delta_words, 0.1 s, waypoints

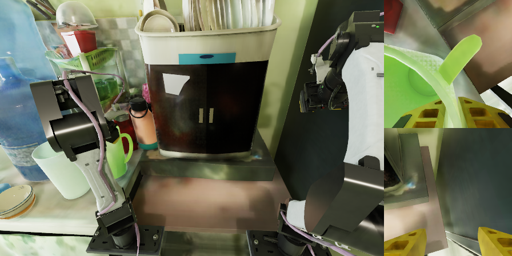R 343 207 437, 32 71 63, 95 -20 -26, 47. L -311 371 541, 20 95 23, 82 -3 -58, 9. Camera 559, -2 52 86, 100 3 0

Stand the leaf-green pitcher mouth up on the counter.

R away 1 tipleft 1 open 1 L left 14 up 11 away 15 tipaway 4 ccw 1 tipleft 3 close 9
